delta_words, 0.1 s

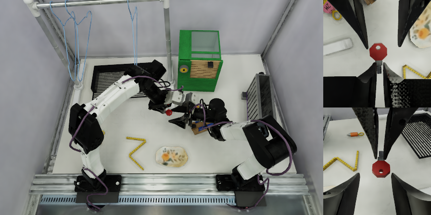R 13 819 433, -98 2 19, 19 2 98, 50. L -23 803 449, 54 83 -15, -25 -1 -97, 11. Camera 980, -4 87 50, 100 4 0

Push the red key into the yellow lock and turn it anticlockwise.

R left 3 up 7 away 9 tipaway 1 cw 1 tipleft 1 close 1 L right 0 tipaway 0 close 11
